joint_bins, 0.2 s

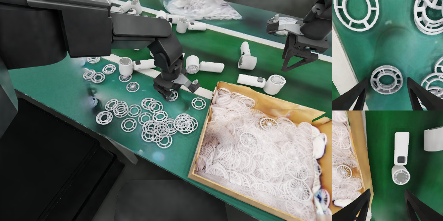R joints -96 55 111 -83 -83 39 71, 564 -336 159, 0 -1 -100, 92 -39 0, 54. L joints 79 -10 -105 67 44 -61 -38, 551 4 22, -7 -8 -99, -79 62 0, 61. Torso joints 100. Base. Camera 217 26 467, 50 0 -86, 0 -100 0

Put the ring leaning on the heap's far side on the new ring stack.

128 128 128 128 128 128 128 140 130 126 131 142 107 120 140 161 128 128 128 128
